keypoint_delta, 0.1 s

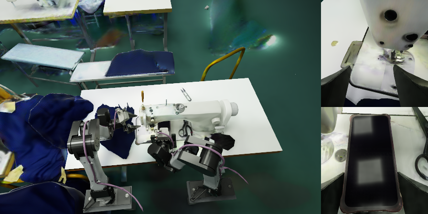R 7 918 385, 2 29 96, 100 -10 1, 79. L -153 890 472, 93 13 34, 33 12 -94, 66. Camera 949, -1 84 54, 100 2 0

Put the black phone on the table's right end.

R493467500538477504457496501 L492493502500496502499497501
